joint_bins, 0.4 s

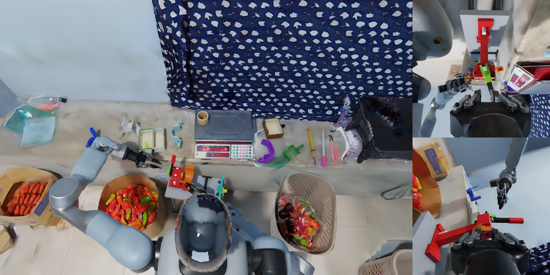R joints -61 59 -18 102 -56 10 13, 376 111 81, 58 81 1, 25 -19 95, 22. L joints -26 -28 80 -64 110 24 -85, 450 254 153, -12 -89 -45, 99 -13 -1, 22. Camera -88 -12 1334, 52 2 -85, 4 -100 0

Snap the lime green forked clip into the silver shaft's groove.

130 123 137 145 171 127 88 0 128 128 128 128 128 128 128 53
